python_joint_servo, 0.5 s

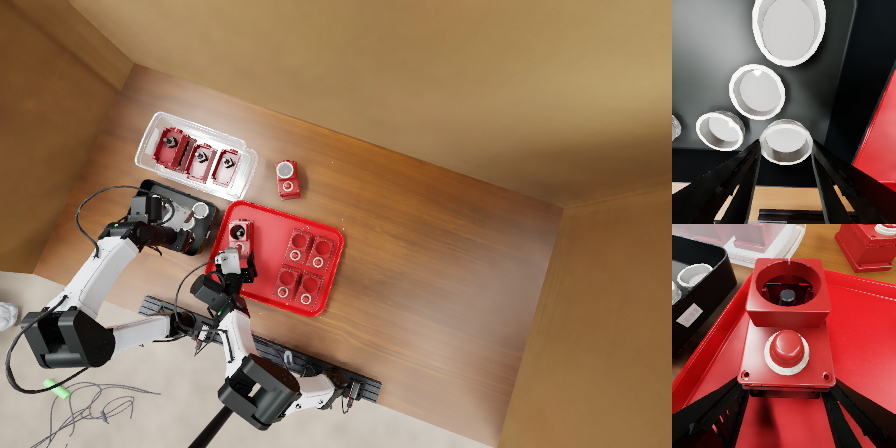R joints 68 121 67 1 34 35, 258 162 24, 69 26 -68, 36 -93 0, 67. L joints 24 93 54 -49 -1 22, 250 352 44, 2 1 -100, 0 -100 -1, 52. Camera 365 -132 944, 10 4 -99, 34 -94 0
right.servo_j([1.191, 2.111, 1.175, 0.010, 0.593, 0.615])
right.gripper.move(0.067)
left.servo_j([0.411, 1.632, 0.946, -0.859, -0.013, 0.389])
left.gripper.move(0.052)

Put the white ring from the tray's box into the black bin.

right.gripper.move(0.026)
left.servo_j([0.413, 1.669, 0.909, -0.817, -0.006, 0.409])
left.gripper.move(0.046)
